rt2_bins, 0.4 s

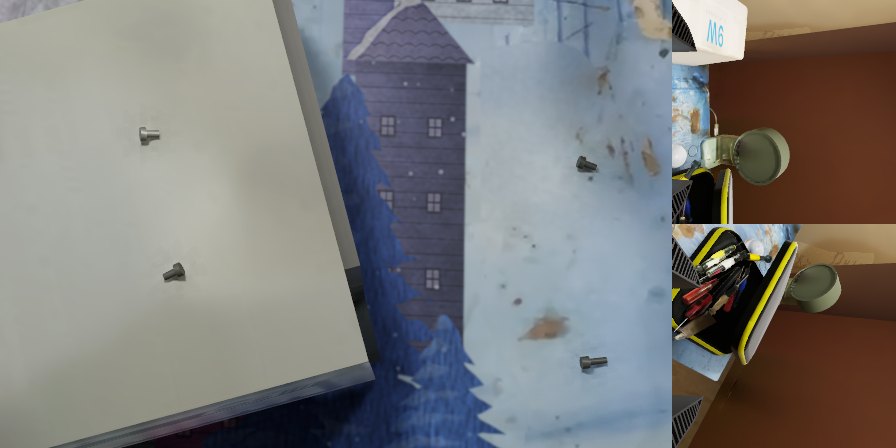R 443 -170 207, 84 33 -43, 43 -89 16, 84. L 471 223 213, 95 -16 -28, -17 -99 0, 94. Camera 152 -18 854, 18 3 -98, -8 -100 -4

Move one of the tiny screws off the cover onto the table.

0 112 158 119 94 152 167 66 128 128 128 128 128 128 0
